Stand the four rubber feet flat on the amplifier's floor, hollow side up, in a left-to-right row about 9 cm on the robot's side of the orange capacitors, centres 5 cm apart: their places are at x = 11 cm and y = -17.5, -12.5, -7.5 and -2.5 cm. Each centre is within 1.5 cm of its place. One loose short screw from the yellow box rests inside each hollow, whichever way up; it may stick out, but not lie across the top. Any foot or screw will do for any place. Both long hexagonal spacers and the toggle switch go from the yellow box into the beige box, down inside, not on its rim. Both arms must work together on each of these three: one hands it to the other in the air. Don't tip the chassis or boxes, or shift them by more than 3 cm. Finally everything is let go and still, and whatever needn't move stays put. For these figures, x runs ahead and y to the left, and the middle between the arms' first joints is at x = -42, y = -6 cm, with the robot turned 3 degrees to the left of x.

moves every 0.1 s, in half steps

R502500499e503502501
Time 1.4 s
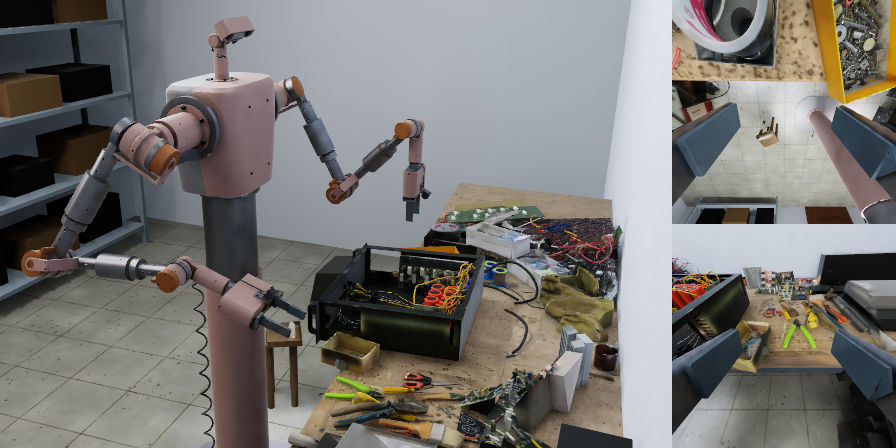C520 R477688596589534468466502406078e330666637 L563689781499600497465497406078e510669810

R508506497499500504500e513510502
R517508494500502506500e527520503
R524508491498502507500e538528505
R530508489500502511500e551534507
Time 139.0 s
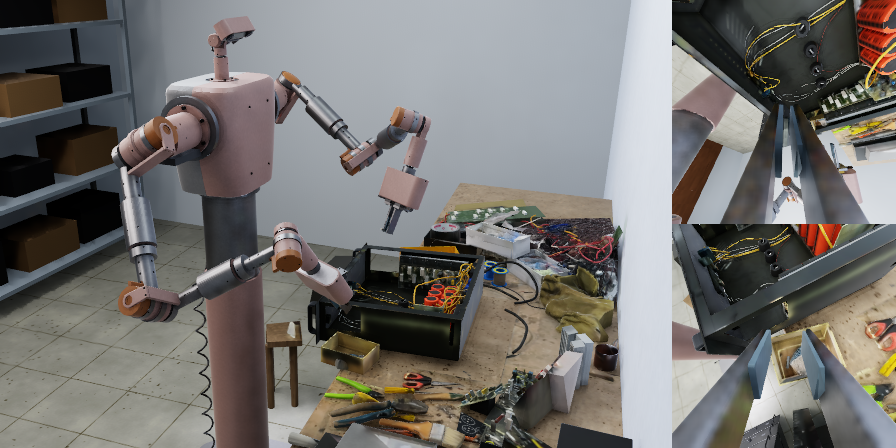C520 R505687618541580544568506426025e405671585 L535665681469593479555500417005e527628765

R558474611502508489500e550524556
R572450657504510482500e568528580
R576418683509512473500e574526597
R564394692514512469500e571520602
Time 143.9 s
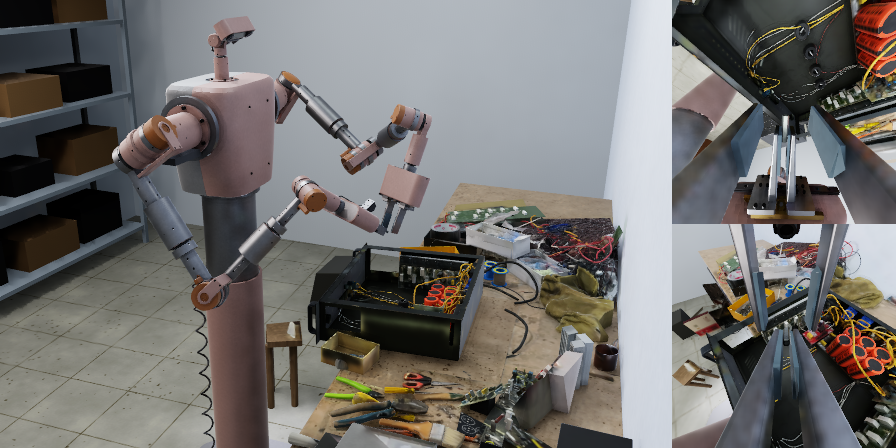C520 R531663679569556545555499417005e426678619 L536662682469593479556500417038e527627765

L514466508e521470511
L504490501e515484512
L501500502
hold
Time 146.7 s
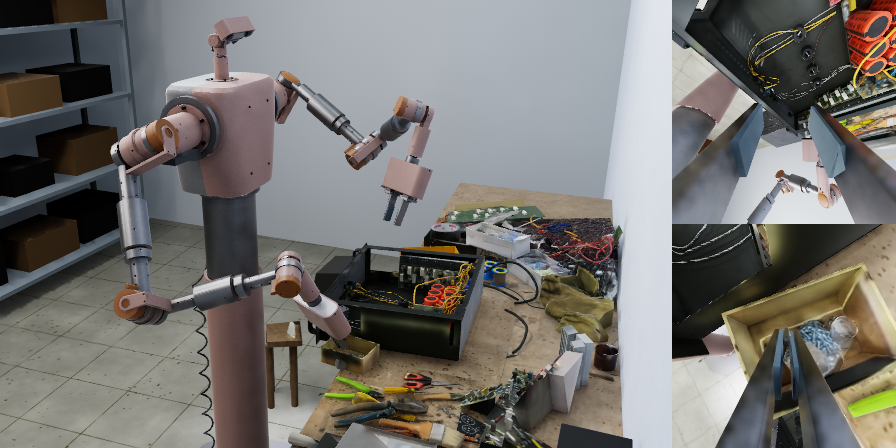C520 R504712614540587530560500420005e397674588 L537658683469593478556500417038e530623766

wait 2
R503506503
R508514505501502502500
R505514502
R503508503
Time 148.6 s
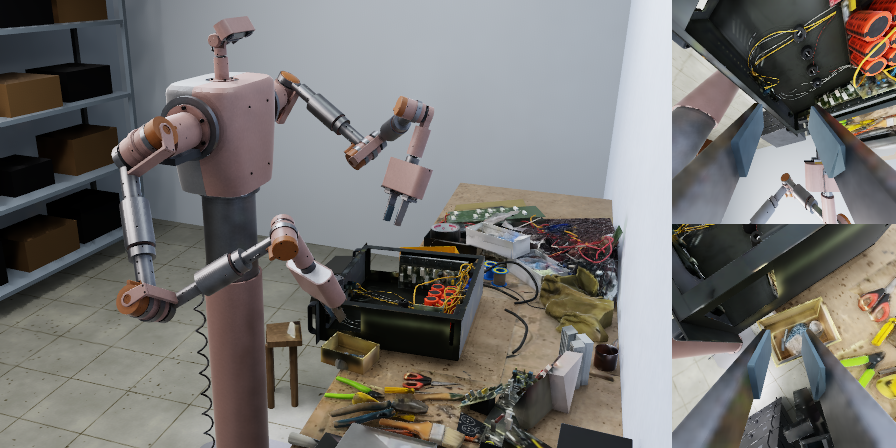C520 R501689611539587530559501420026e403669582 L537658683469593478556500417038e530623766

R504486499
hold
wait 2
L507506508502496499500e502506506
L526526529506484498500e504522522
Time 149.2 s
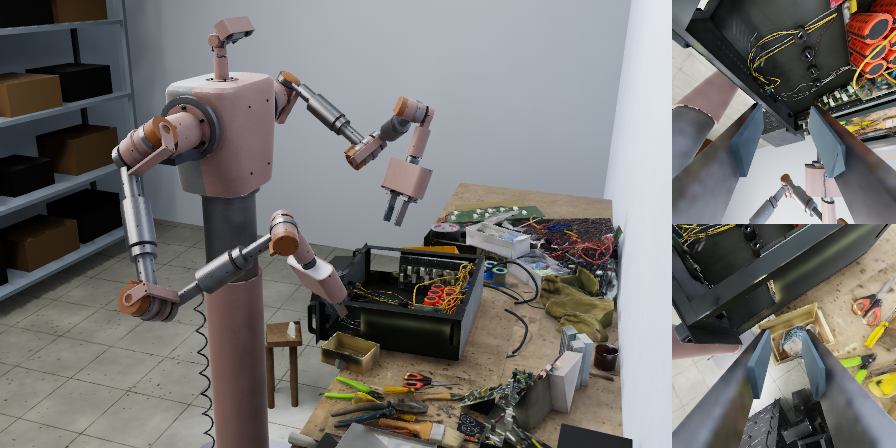C520 R501688611540587530560500420026e404669581 L538659684470593478559500419038e530625768

L546550556511468496500e506544540
L563572585519454495500e507560559
L572584610523444492500e503570573
L575590628524438489500e497576586
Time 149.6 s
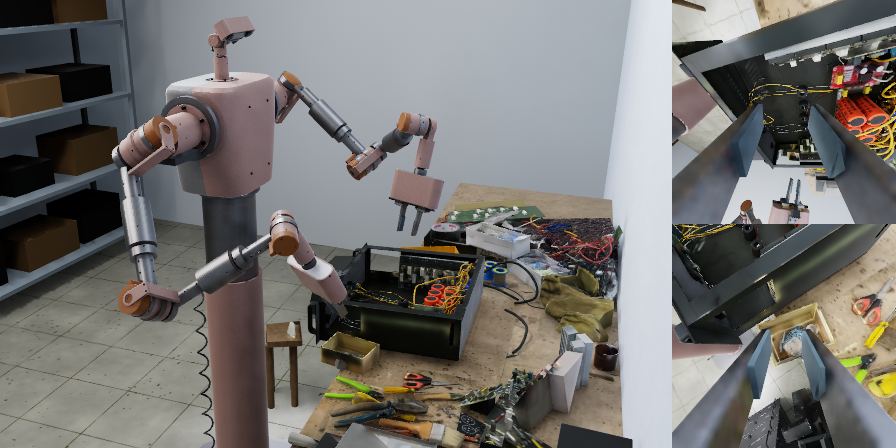C520 R501688611540587530560500420026e404669581 L552674703482597483585507447038e530637780

L569592641526436488500e491576593
L557584645523438487500e485570593
L545572639520442486500e482562590
L535558624519450487500e481548577
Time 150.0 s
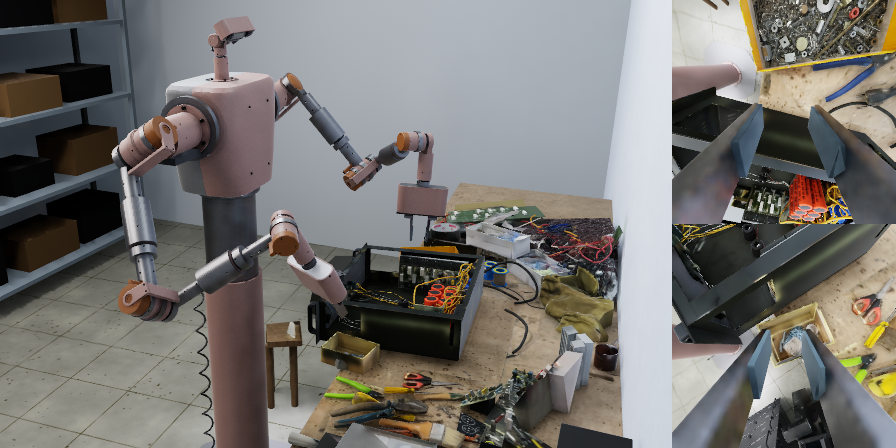C520 R501688611540587530560500420026e404669581 L563690732496600495600503492038e528650798

L522540596514464491500e483534559
L511522558509480495500e490520536
L505510524503492497500e495508515
L501502504
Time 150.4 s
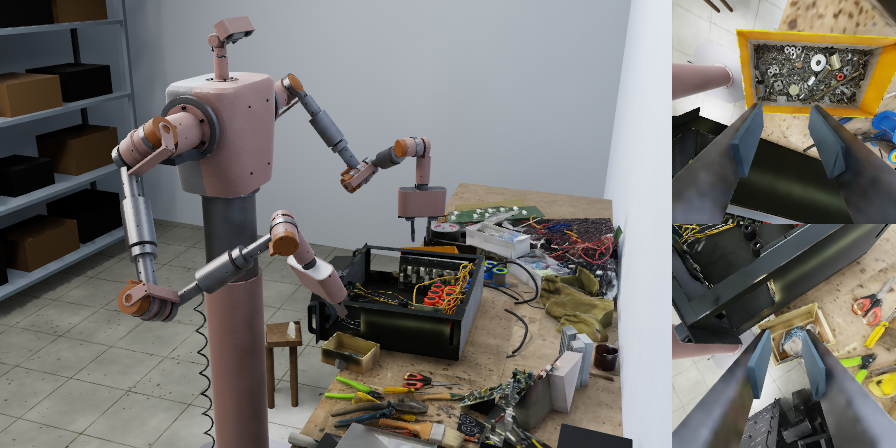C520 R501688611540587530560500420026e404669581 L565695742501600500600499505038e526655805

hold
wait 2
L500538500e491512505
L497610499e469536515
L494628502e466540517
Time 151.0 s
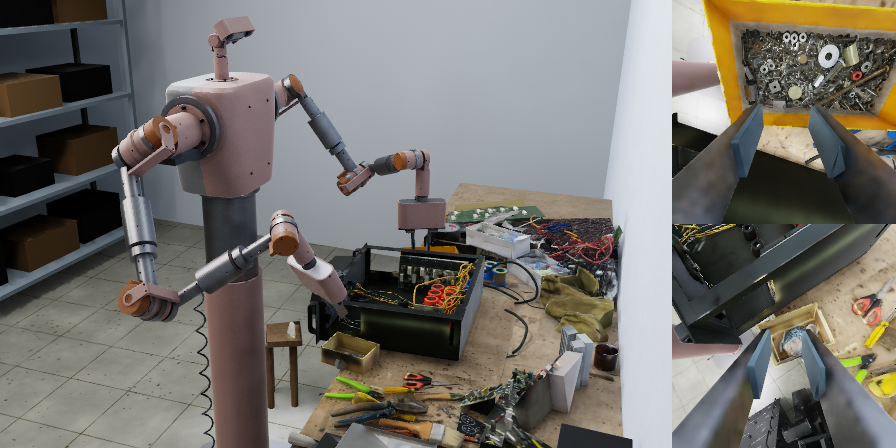C520 R501688611540587530560500420026e404669581 L565708742501600499600499506038e523658807

L493570505e482520509
L497516503
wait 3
L502502499
L502504499
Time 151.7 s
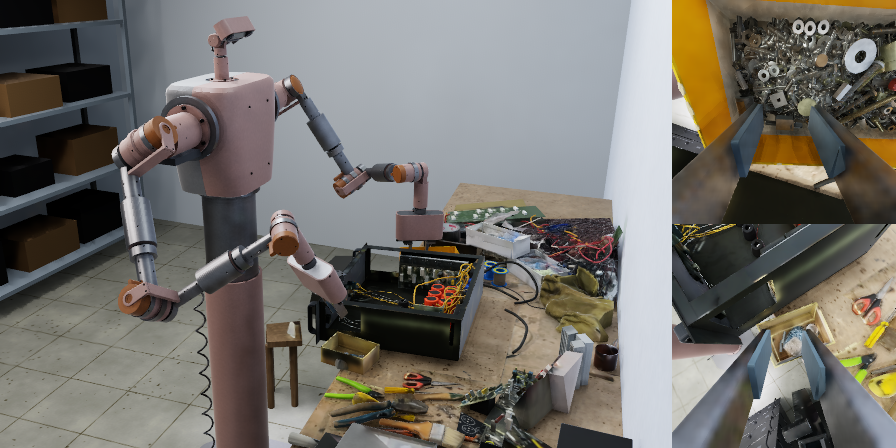C520 R501688611540587530560500420026e404669581 L564714742500600500600500506038e520661808

L502504499e478516474
L503504497e471522468
L501506496
L499506496
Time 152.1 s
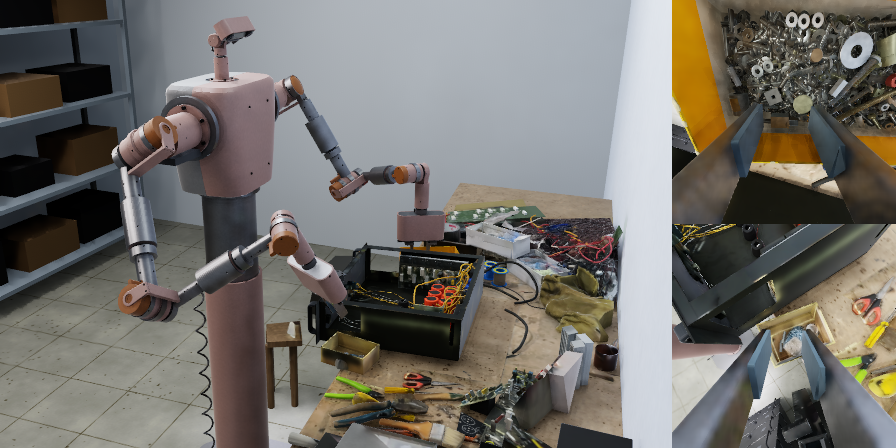C520 R501688611540587530560500420026e404669581 L566714742501600500600499506038e517663804

L502504499e486510480
Le483512476
L499504496
L499506498
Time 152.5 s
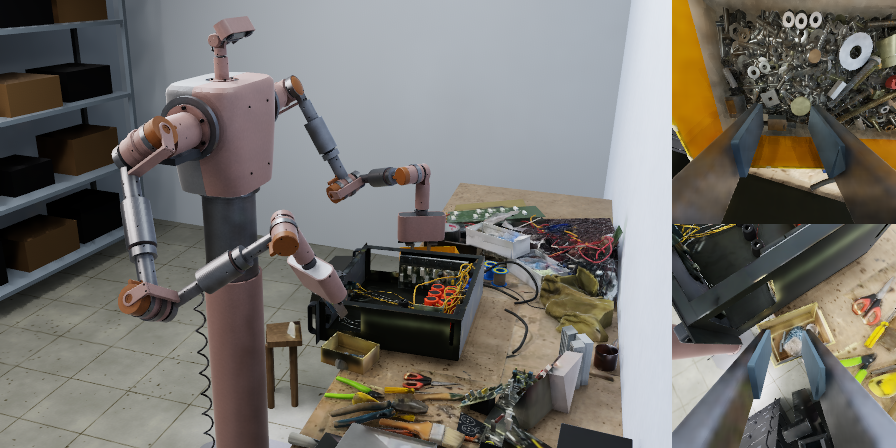C520 R501688611540587530560500420026e404669581 L566715742501600500600499506038e515665801

L499506498
L500504500e489506487
Le487508483
hold
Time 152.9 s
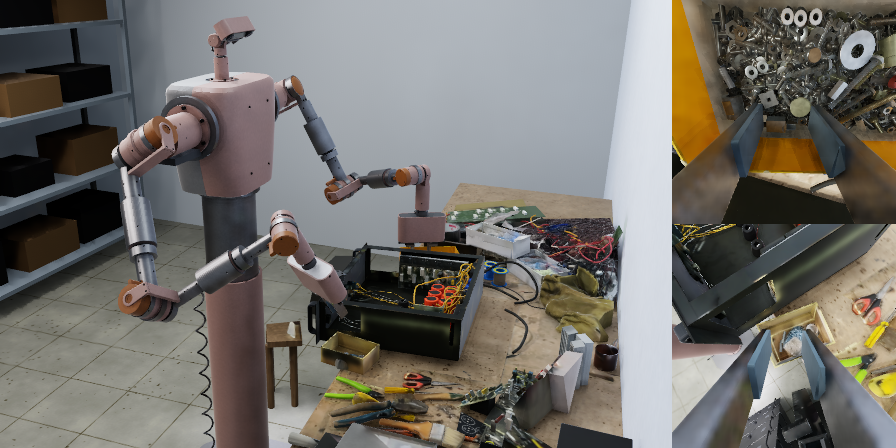C520 R501688611540587530560500420026e404669581 L566715742501600500600499506038e513665800

hold
hold
hold
L500502500501500502495
L500502500501500502495
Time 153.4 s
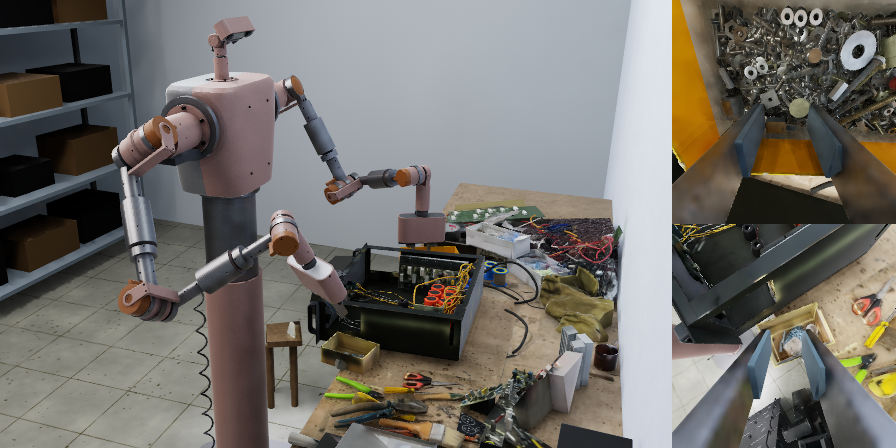C520 R501688611540587530560500420026e404669581 L566716742501600500600499506035e513665800

L500500500500500500494
L498500501500500500494
L498500501500500500494
L500500500500500500494
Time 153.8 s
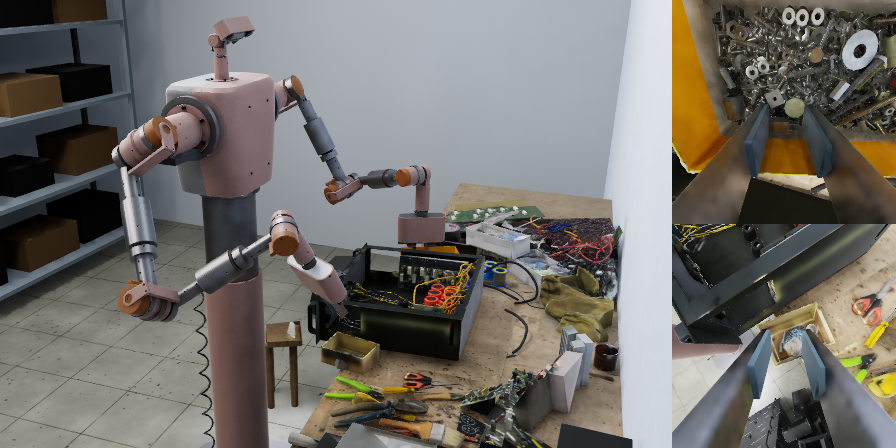C520 R501688611540587530560500420026e404669581 L566716742501600500600499506028e513666800

L500500500500500500494
L500500500500500500494
L500500500500500500494
L500500500500500500494
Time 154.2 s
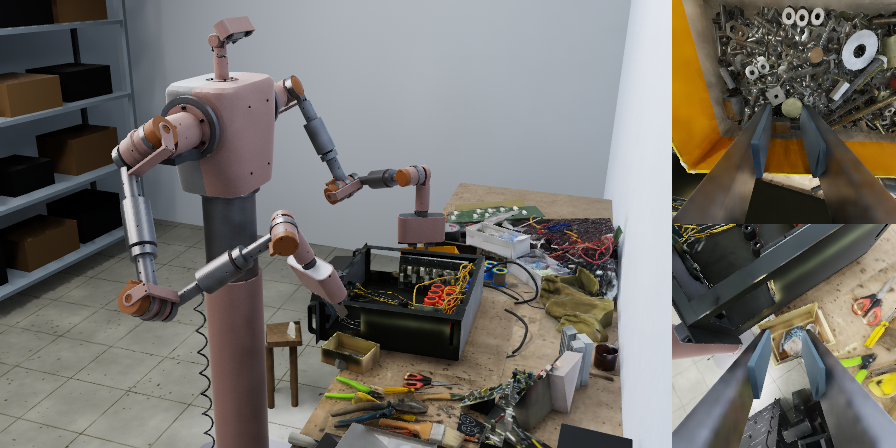C520 R501688611540587530560500420026e404669581 L566716742501600500600499506023e513666800

L500500500500500500495
L500500500500500500507
hold
hold
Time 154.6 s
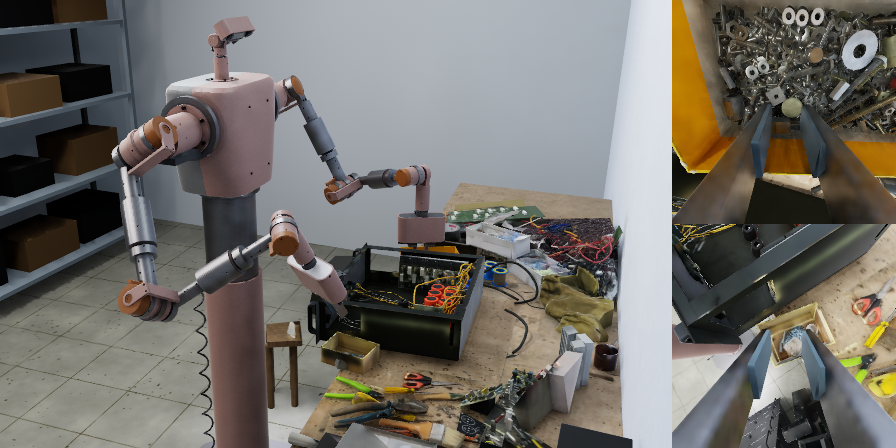C520 R501688611540587530560500420026e404669581 L566716742501600500600499506023e513666800

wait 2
L501494502
L499490503
L502488512
L503488520
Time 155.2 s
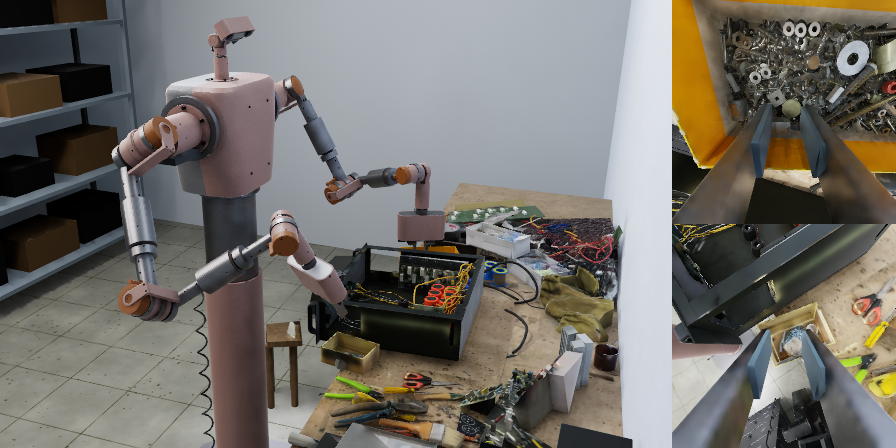C520 R501688611540587530560500420026e404669581 L566714743501600500600499506023e513666800

L505494526
L506500528
L506504528e491510510
L504504516e489508500
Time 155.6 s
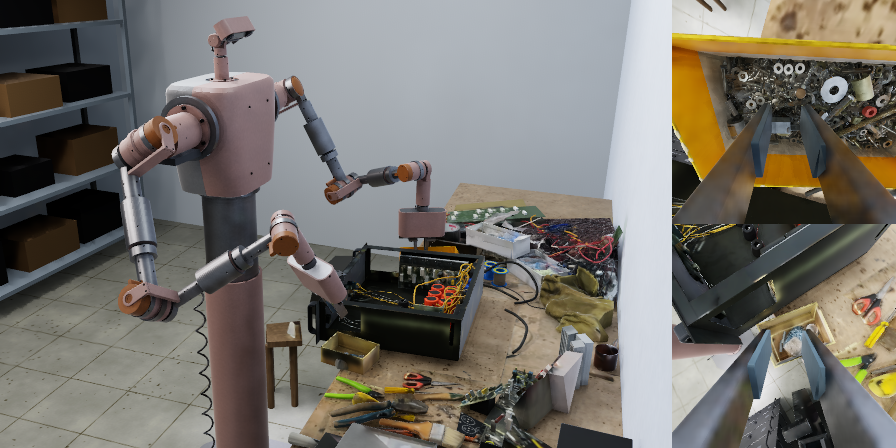C520 R501688611540587530560500420026e404669581 L567714749501600500600499506023e512667803

L502508512
L500514513
L501510508500500500514
L501502502500500500509
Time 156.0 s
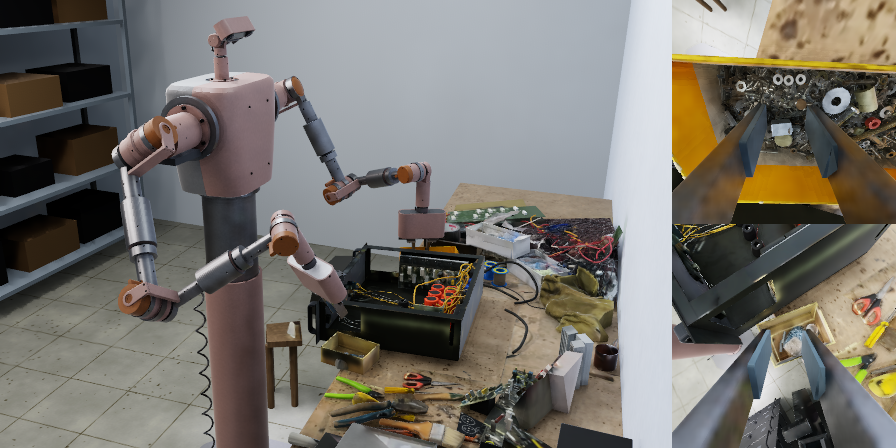C520 R501688611540587530560500420026e404669581 L567716750500600500600500506033e511668804

hold
hold
hold
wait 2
L500484500
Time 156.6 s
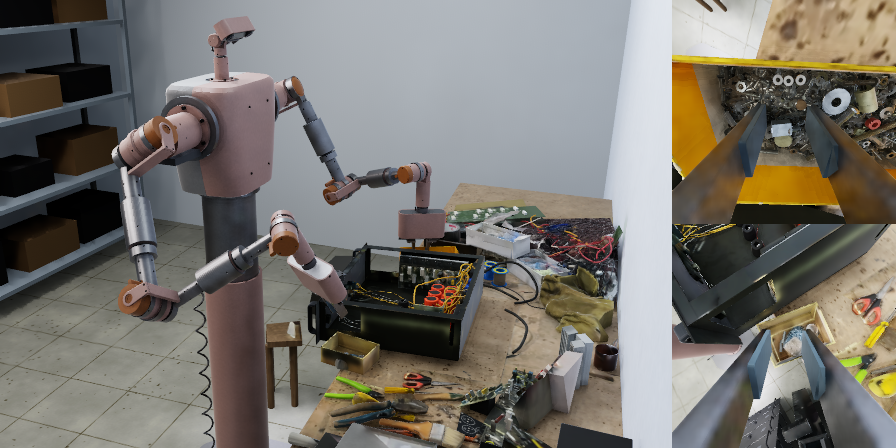C520 R501688611540587530560500420026e404669581 L567715750500600500600500506032e512667805

L500468500
L500478500500546500500
L502492499500590500500
L501500502500598500500
